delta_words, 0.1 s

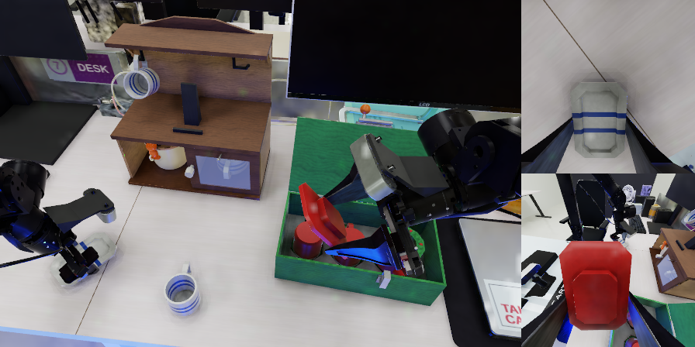R 89 376 266, -91 40 -6, -7 0 100, 70. L -330 591 345, 18 97 19, 72 0 -69, 70. Camera 607, 0 72 69, 100 0 0

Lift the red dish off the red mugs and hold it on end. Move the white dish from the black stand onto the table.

R right 0 tipaway 0 close 10 L left 2 away 1 tipleft 1 close 8
